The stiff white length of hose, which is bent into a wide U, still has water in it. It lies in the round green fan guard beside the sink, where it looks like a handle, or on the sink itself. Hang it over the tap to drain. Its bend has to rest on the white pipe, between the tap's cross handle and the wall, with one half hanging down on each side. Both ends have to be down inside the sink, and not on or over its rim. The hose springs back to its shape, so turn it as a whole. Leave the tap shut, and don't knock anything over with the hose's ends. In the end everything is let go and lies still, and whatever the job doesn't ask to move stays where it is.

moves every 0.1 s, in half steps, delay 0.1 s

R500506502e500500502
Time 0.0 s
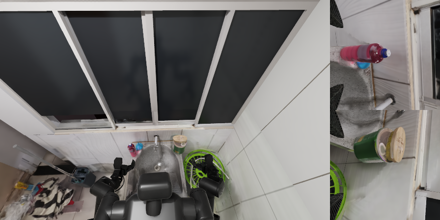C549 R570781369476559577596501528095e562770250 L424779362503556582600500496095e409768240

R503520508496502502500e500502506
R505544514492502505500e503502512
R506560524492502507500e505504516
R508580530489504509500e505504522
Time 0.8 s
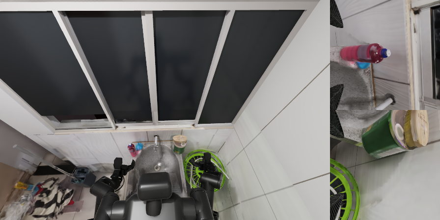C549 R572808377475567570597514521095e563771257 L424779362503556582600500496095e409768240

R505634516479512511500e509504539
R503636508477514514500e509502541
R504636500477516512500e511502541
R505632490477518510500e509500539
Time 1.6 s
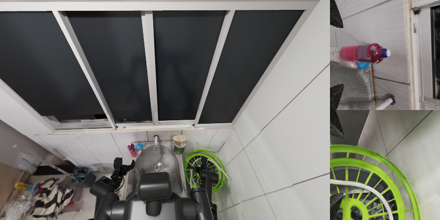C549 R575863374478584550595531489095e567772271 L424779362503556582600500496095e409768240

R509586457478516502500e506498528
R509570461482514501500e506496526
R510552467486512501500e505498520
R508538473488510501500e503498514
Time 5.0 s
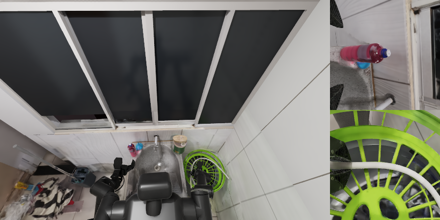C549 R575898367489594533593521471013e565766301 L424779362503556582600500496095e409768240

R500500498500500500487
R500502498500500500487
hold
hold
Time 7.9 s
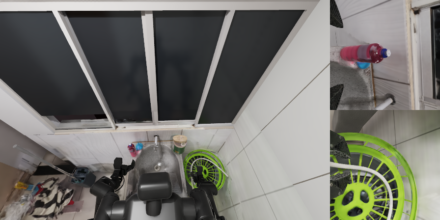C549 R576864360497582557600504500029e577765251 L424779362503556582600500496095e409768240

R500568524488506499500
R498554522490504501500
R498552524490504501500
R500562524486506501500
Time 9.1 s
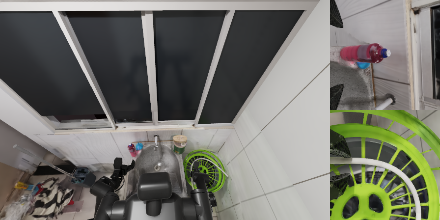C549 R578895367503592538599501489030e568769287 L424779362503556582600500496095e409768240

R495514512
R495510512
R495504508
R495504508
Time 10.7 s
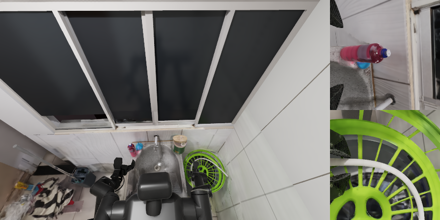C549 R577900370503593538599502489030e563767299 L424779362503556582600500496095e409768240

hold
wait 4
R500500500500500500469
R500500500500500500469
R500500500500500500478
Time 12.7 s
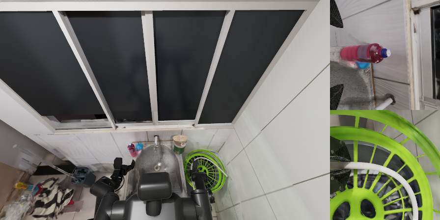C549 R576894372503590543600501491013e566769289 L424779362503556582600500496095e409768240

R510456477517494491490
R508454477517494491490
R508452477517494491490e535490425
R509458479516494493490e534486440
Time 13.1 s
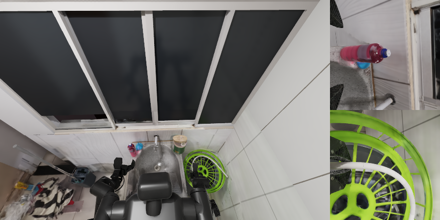C549 R576884370506584555600496495013e571770272 L424779362503556582600500496095e409768240

R509466479512494493490
R507484483506498496490
R505496492
R508500497
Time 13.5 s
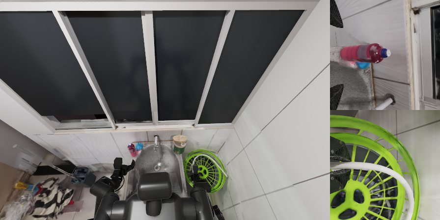C549 R576878368507579561600493497013e574769264 L424779362503556582600500496095e409768240

R508498499
R508498499
R506498500
R504500500
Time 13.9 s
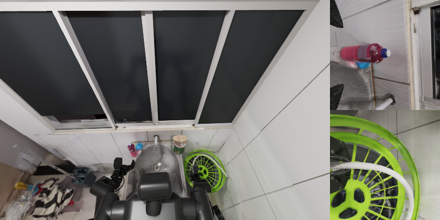C549 R577878368507579561600493497013e575769264 L424779362503556582600500496095e409768240

hold
hold
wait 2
R502486498502498498490 L512498501500502500460
R500474496506498498490 L524498502502504498460
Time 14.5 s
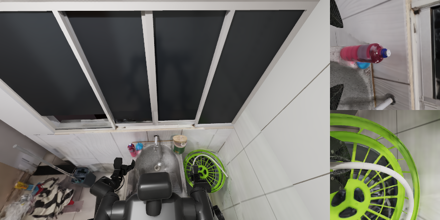C549 R577877368508579561600493497013e575768263 L425780362503557582600501496093e409768240

R499458492510496497490 L543494507502508496460e478494505
R499450486512496495490 L550496505502510498461e469492512
R501440482516496493490 L553494506502510498477
R497434480516494493490 L562496504502512496487
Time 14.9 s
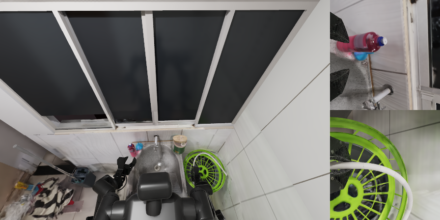C549 R577868367509573568599490499013e578766256 L433778363509555583600499490045e405767242

R497454480510496495490 L551492507502510496495e475494516
R497452482512496495490 L548492503502510496500e469492518
R493438482514494495490 L554494504502512498500
R493436480514494495490 L562494502502512496500
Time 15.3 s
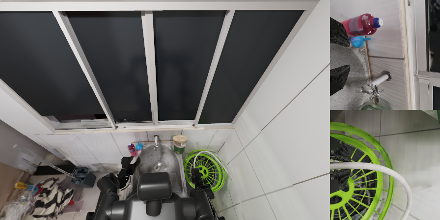C549 R577856364509566575599486501013e581761246 L444777364516554583598496483037e403767245

R491436481514494493490 L562490502504512496500
R487436479514494493490 L562490502504512494500e488500523
R485438479514494495490 L562490500502512494500e486500527
R483440479514494495490 L558494498502512496500
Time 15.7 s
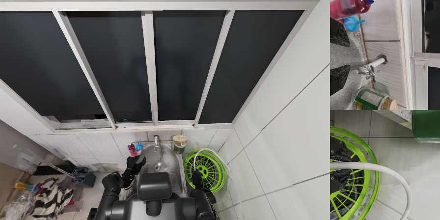C549 R574841362509556582598481503013e584756238 L457774364525551582596493475036e403768249

R479438479514494493490 L562490498504512494500
R477442480512494493490 L560492498502512494500
R471444480512494493490 L560492498502512494500
R467442480514494493490 L562490496501514492500e498502524
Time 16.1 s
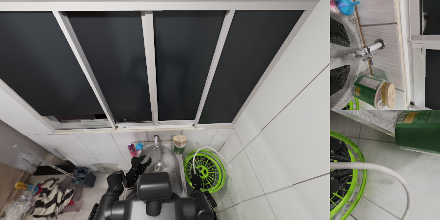C549 R570828358508547588597475505013e585750232 L469773363534549580594490467036e403769253

R465448480512494495490 L558490496501512492500e496500522
R461454481512492493490 L554492496502512494500
R455450481514492493490 L558492494501514492500
R455456481510494493490e490486477 L554492494501512490500
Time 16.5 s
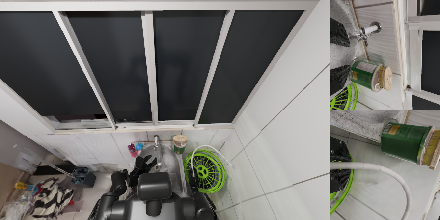C549 R563817356506538593595469507013e586746227 L481770362544545577589485458036e403770258

R451458483510492493490e489488479 L552492494501512490500
R447454484512492493490 L554492494501514490500
R449458483512494495490 L550492495501512490500
R445460486512492495490 L550492495501512488500
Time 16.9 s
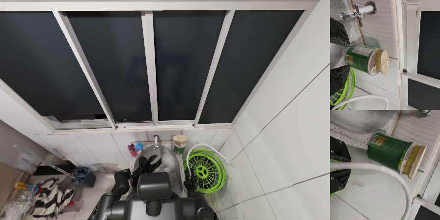C549 R554807353503529596592462509013e585744224 L492768361555541573584479449036e404770260

R441460488512492493490 L552492492501514488500
R441462488510492493490 L548494493499512488500
R443466490510492495490 L546492493499512488500
R447470492510492495490 L540494495501512490500e499500514
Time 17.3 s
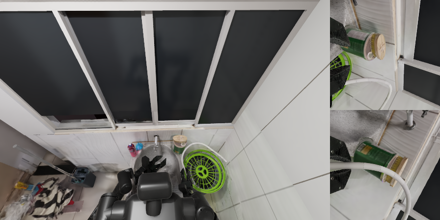C549 R543799350498521598589456511013e584743222 L502766359565535568576472442036e405771262

R453474493508494495490 L532496496501510492500e497498512
R474484498 L516502497
R480488499504498500490 L512500499498504496500
R478486500506498500490 L516498499500504496500
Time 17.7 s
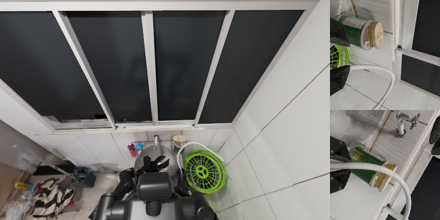C549 R535795349495517598587452513013e583744222 L508765358571531564571468437036e406771263

R476488498506498500490 L516498499500504496500
R480490499 L514500497500504496500
R484492499502498500490 L510498499
R486490501 L508500499500502498500
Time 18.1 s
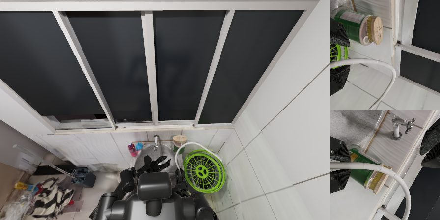C549 R531793348494514599586451512013e582744222 L510764357573529562568466435036e406771264

R488492501502498500490 L508500501
R486492501504498498490 L508500501500502498500
R486492501 L508500501
R490496501 L506500502500502498500
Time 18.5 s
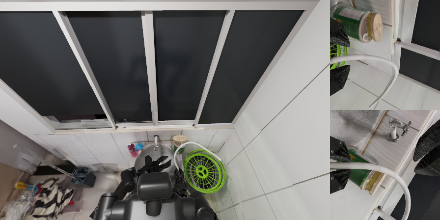C549 R529791348492512599585449513013e581745222 L512764357575528561567465434036e407771264

R494496500 L504500502
R496496502
R498496502
R498496502
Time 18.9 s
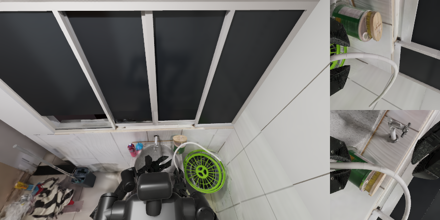C549 R528791348492512599585449513013e581745222 L513764357575527560566464434036e407771265

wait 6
L515506509496500500500
L527512518494502502500
L521506513
L517506513498500500500
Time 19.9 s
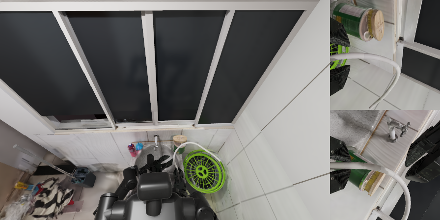C549 R528791348492512599585449513013e581745222 L516766359575529559566463434036e410772268

L519510515496500500500
L521510515496502502500
L517506513496502502500
L513504507
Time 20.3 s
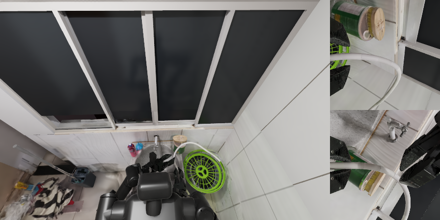C549 R528791348492512599585449513013e581745222 L519767362575531558566463435036e414773272

L510504505e491496519
L510506505e487494519
L509508507
L509506507
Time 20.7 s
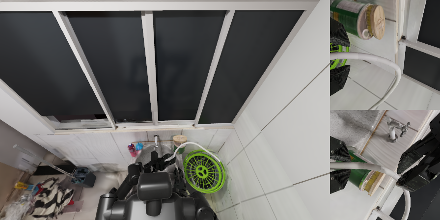C549 R528791348492512599585449513013e581745222 L522768363575532557566462435036e414773275

L506504506
L504502502
hold
Le492498507
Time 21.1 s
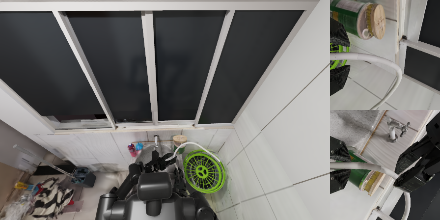C549 R528791348492512599585449513013e581745222 L523769364576532557566462435036e415773277

Le492496507
L498504500
hold
hold
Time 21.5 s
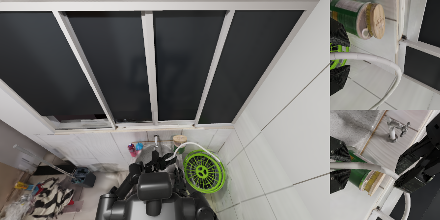C549 R528791348492512599585449513013e581745222 L523768364576532557566462435036e414772277

L500502500498500500463
L500500500498500500463
L498498502500498500474
L500498502500498500488
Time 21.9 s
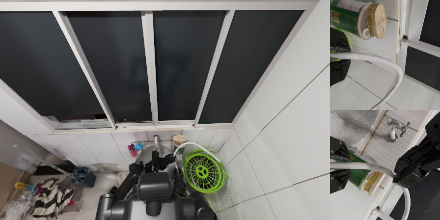C549 R528791348492512599585449513013e581745222 L523769364575533557566462435013e414772277

L500498500500500500488
L500498500500500500488
hold
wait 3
R500502500500498500527
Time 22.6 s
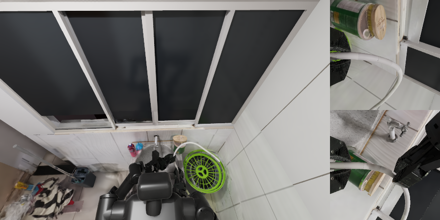C549 R528791348492512599585449513013e581745222 L523769364575533557566462435013e414772277

R500502500500498500527
R502502500500500500523
R500502500500500500510
hold
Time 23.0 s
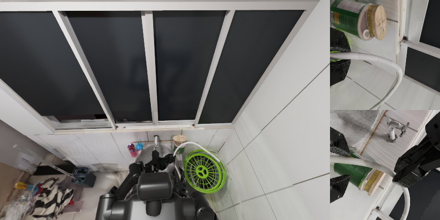C549 R528791348492512599585449513037e581745222 L523769364575533557566462435013e414772277

hold
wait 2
R499496488
R500492476
R503486454
